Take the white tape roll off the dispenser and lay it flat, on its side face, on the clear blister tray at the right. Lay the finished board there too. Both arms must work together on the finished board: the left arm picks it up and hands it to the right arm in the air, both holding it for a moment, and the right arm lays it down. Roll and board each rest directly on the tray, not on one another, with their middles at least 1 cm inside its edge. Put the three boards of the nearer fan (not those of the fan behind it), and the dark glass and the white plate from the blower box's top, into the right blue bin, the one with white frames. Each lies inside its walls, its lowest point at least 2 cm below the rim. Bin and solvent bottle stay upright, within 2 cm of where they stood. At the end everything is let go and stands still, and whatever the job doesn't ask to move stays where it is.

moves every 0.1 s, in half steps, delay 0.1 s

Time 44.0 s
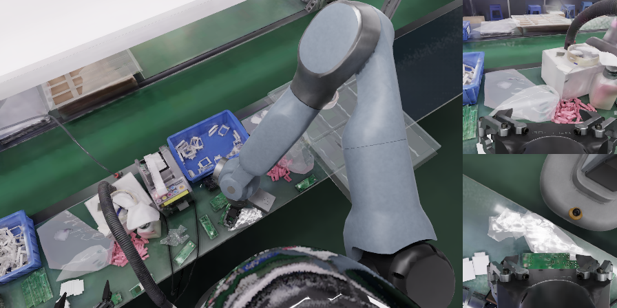C564 R503729309500600500449500414090e545577336 L406702259480556581597498525104e491671141

R499508502e510518510
R499508502e512518511
R498506499
R497506501
R500500500
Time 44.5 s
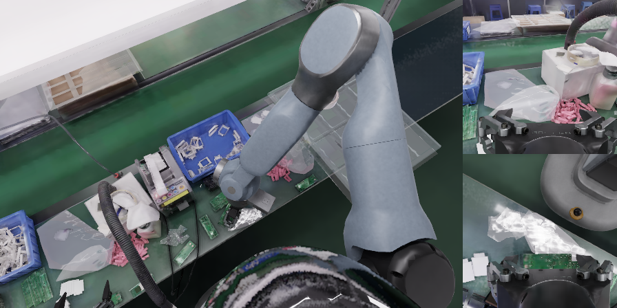C564 R504731310500600500449500414090e546580337 L406702259480556581597498525104e491671141

hold
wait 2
R500498500500500500491
R500496500500500500491
R500496500500500500485
R501496503501500498488
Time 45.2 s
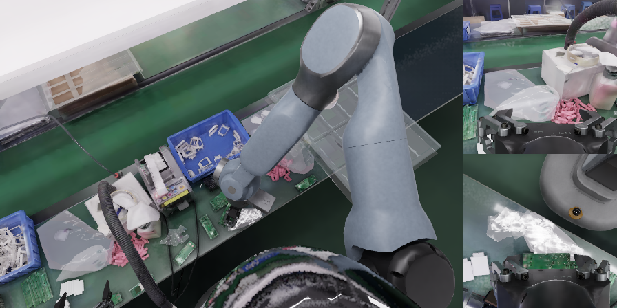C564 R503730309500600500450499414083e546580337 L406702259480556581597498525104e491671141

R503498504501500498460
R503500504501500498460
R503502504500500500460
R503502504500500500460
R503502504501500498460
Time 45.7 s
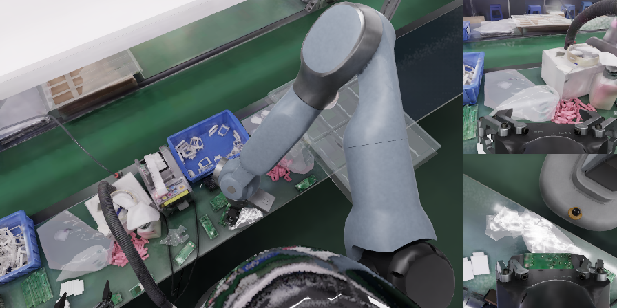C564 R503730309500600499450499414074e547579337 L406702259480556581597498525104e491671141

R503500504
hold
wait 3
R500478504
R499456506
R489436526501510503490
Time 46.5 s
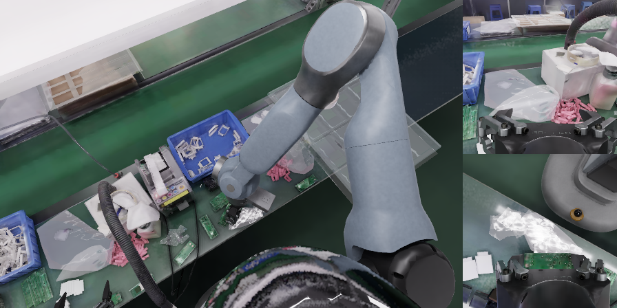C564 R504727310501600500450501414074e548577336 L406702259480556581597498525104e491671141

R482428547501520503490
R474432570501526503490
R468440581501528503490
R467444587503530504490
R469444588503530504490
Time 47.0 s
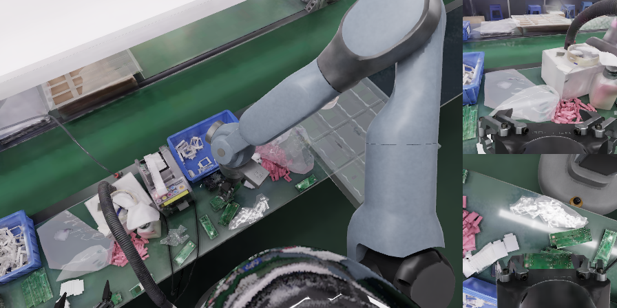C564 R500711324501600499433500425074e557566331 L406702259480556581597498525104e491671141

R472444587502530501490
R471444589502532501490
R471444589504530502490
R473444588504530502490
R481466553501516503490
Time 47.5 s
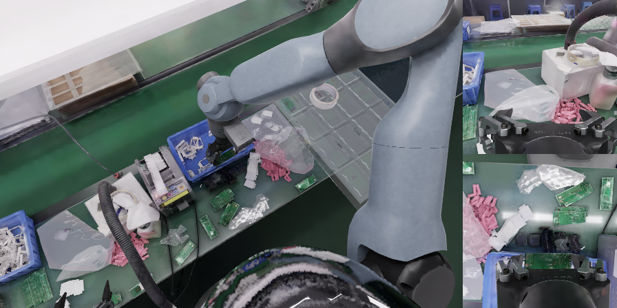C564 R494698345501600500415501447074e558562328 L406702259480556581597498525104e491671141

R489488521
Re493496496
Re493494496
hold
hold
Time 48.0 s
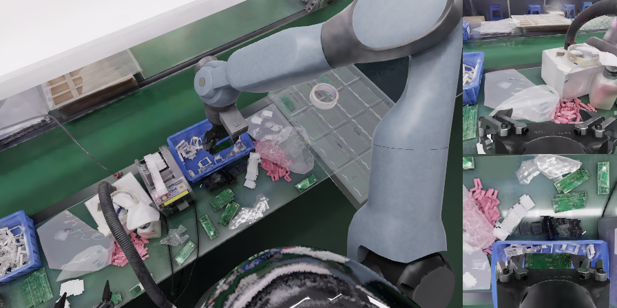C564 R493695350500600500413500451074e556561327 L406702259480556581597498525104e491671141

hold
R493518512500502500490e481508506
R485566544498504499490e445536523
R483622579e408572537
R482650593e392598540
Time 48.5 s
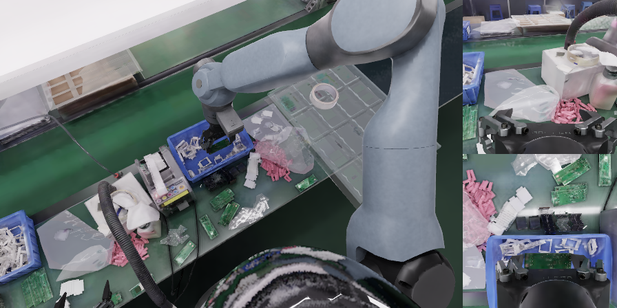C564 R490704355499600499413499451074e550565329 L406702259480556581597498525104e491671141

R485640578503500499490e404600530
R490596553503498499490e437572516
R497540526e472534505
R497506510
hold
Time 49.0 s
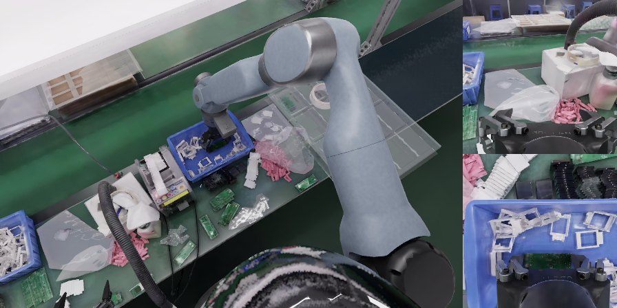C564 R487728368500600500413500451074e533582335 L406702259480556581597498525104e491671141

hold
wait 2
R499500502500500500514
R499500502500500500513
R502500501500500500510
hold
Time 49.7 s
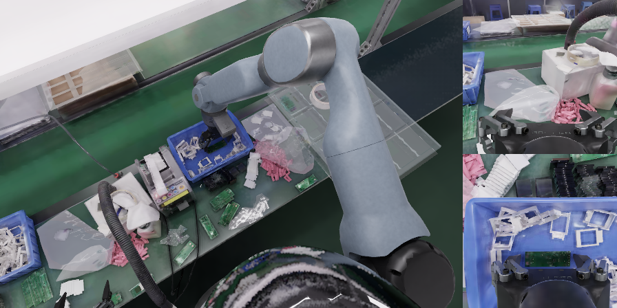C564 R487728368500600500413500451084e533581335 L406702259480556581597498525104e491671141

hold
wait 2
R502478496
R504454493
R508426481500496500500
R513414466500494500500e560438485
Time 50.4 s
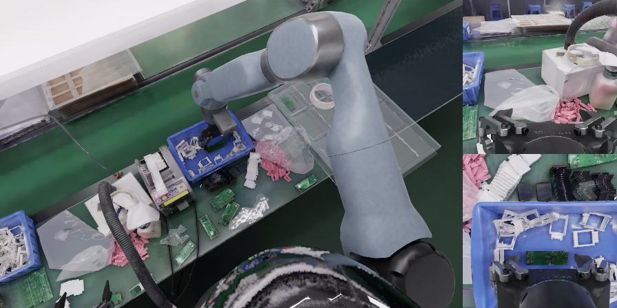C564 R487721367500600500413500450085e535577333 L406702259480556581597498525104e491671141

R517424450500480500507e570446488
R517438434499468502507
R517448421497464501507
R520450420497464501500
R521454418499464502500
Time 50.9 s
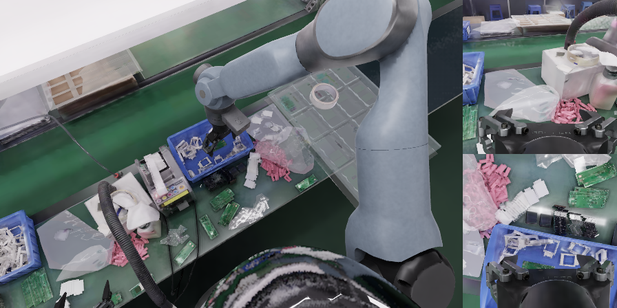C564 R493704354500600500427501432092e549563328 L406702259480556581597498525104e491671141

R521452418500464500500
R521452418498464499505e525446454
R520452420497464501505e519444447
R517472455500480500500
R508494484
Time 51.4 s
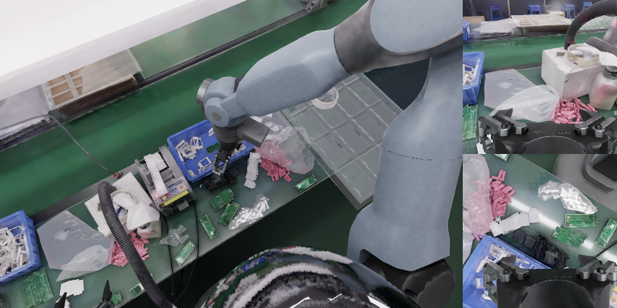C564 R498692335500600500451500413097e557552319 L406702259480556581597498525104e491671141

hold
hold
hold
R497516494e489508508
R488560471501498498500e468532530
R483610434501496498500e442564553
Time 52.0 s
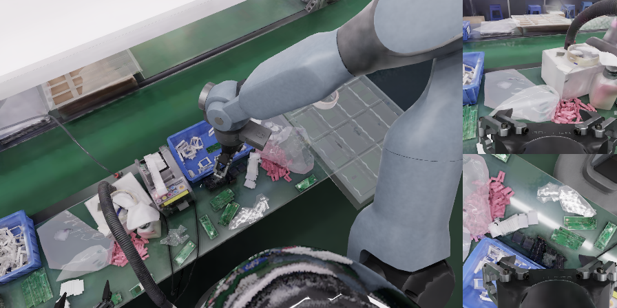C564 R497695334499600501452501412098e556553320 L406702259480556581597498525104e491671141

R487636398e429588564
R499632379e431600561
R506606383494500499500e442592549
R509564416494502499500e464564529
R505526462e484528512
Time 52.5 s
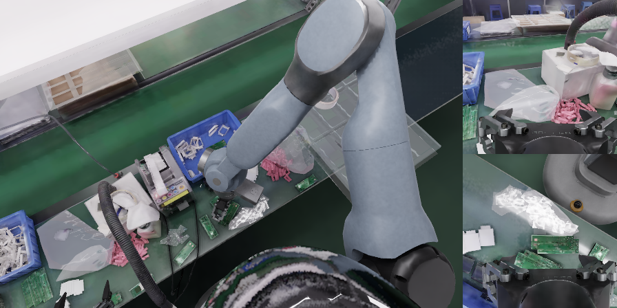C564 R496724312500600501452501412098e542572332 L406702259480556581597498525104e491671141

R498504490
R496500498
R496500498
R496498498
hold
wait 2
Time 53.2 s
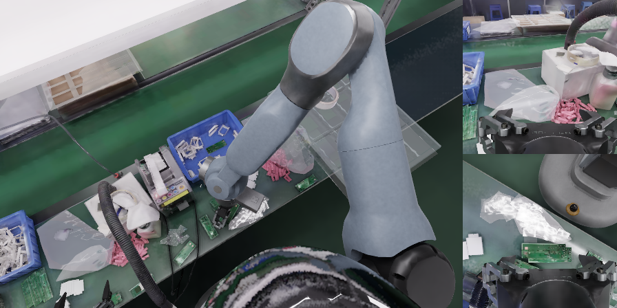C564 R496725309500600500452500412098e540575334 L406702259480556581597498525104e491671141

hold
R500504500
R500508500
R503510499
R502510501e518528517
R504512500e523532521
R499510497
R501510498
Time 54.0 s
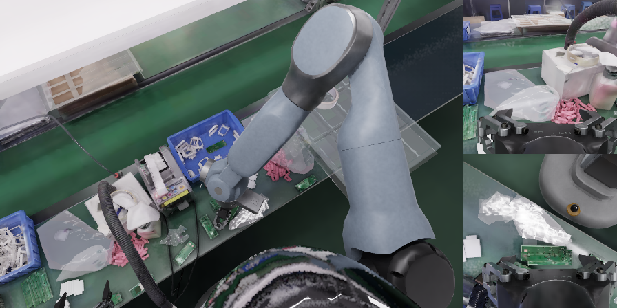C564 R496728308500600500452500412098e542579336 L406702259480556581597498525104e491671141

R500510500
R503510499e512522511
R504510502e514524512
R501510498
R500508500
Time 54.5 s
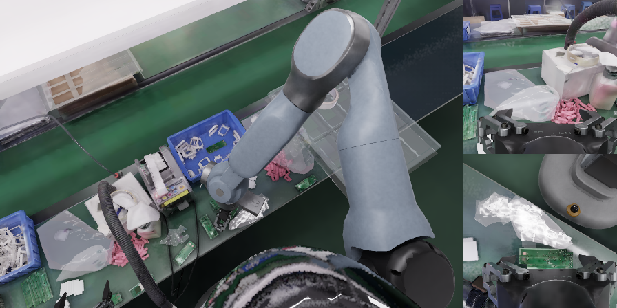C564 R497730308500600500452500412098e544583338 L406702259480556581597498525104e491671141

R499508502
R499508502
R502508501e508516506
R502508501e510518507
R500508500
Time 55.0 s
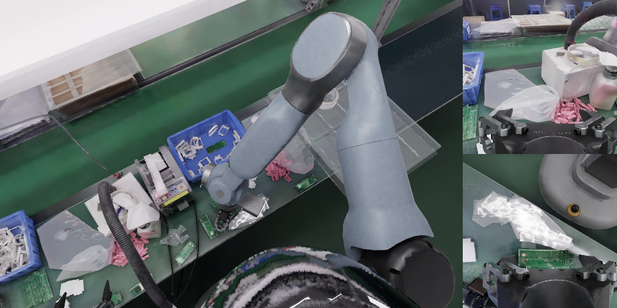C564 R497732308500600500452500412098e544585339 L406702259480556581597498525104e491671141

R500508500
R500500500
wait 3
R500498500500500500491
R500496500500500500491
R501496503500500500485
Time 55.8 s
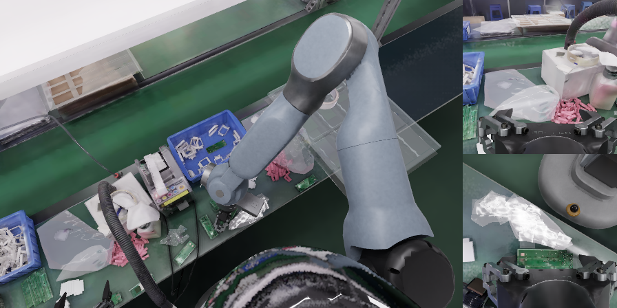C564 R496732308500600500452500412096e544586339 L406702259480556581597498525104e491671141

R503496504500500500488
R504496502500500500484
R504494502500500500488
R504496500501500498460
R503500499501500498460
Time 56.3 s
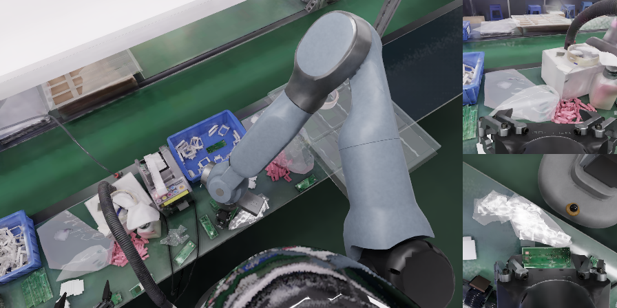C564 R496730308499600500452500412075e545585339 L406702259480556581597498525104e491671141

R501500498500500500460e505506503
R501500498500500500460e507506504
R501500498500500500460
hold
hold
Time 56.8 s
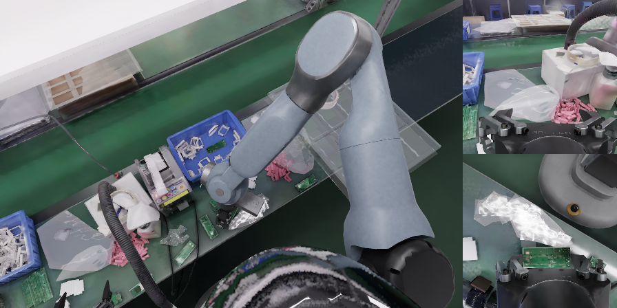C564 R497730308500600501452500412074e546585339 L406702259480556581597498525104e491671141

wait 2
R502488496
R505476491
R500444518500508500490
R493418546500516500490
R481420583503526504490
R479432598503532504490
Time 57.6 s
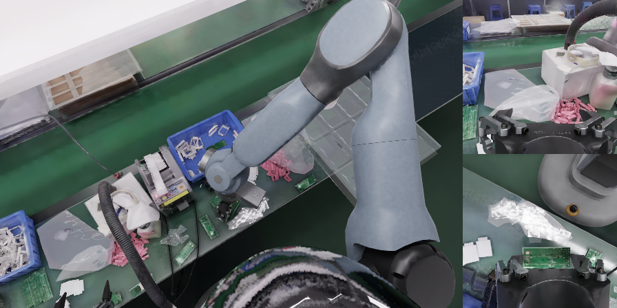C564 R497718312501600499446500416074e553577337 L406702259480556581597498525104e491671141

R482438606502534501490
R482438606502534501490
R481438608504534502490
R484440607502534501490
R484440607502534501490e498472483
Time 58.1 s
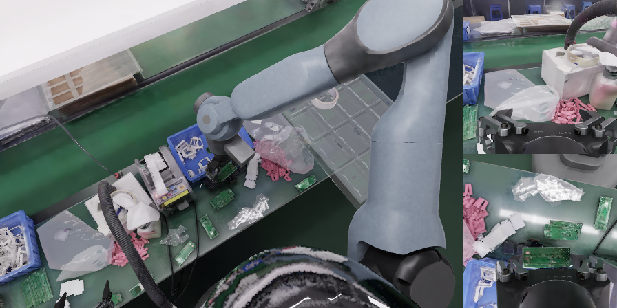C564 R493703336501600499424500435074e562569333 L406702259480556581597498525104e491671141

R483438609504536502490e492474485
R488460569504520502490
R496486529502506501490
R502500505
hold
